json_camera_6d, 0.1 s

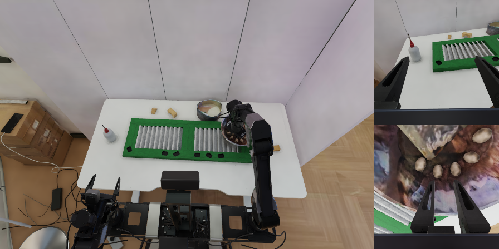R 257 55 1097, 9 45 89, 72 59 -37, 29. L -334 226 833, 8 -82 57, 99 12 2, 98. Camera 1054, -2 -53 -85
{"right": {"position": [0.257, 0.055, 1.097], "rotation": [0.688, -0.671, 0.277, 0.721, 0.585, -0.371], "gripper": 0.029}, "left": {"position": [-0.334, 0.226, 0.833], "rotation": [0.082, -0.560, -0.824, 0.993, 0.115, 0.020], "gripper": 0.098}}

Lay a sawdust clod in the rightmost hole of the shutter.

{"right": {"position": [0.250, 0.063, 1.126], "rotation": [0.769, -0.597, 0.228, 0.632, 0.656, -0.412], "gripper": 0.028}, "left": {"position": [-0.334, 0.227, 0.833], "rotation": [0.082, -0.563, -0.823, 0.993, 0.115, 0.020], "gripper": 0.098}}
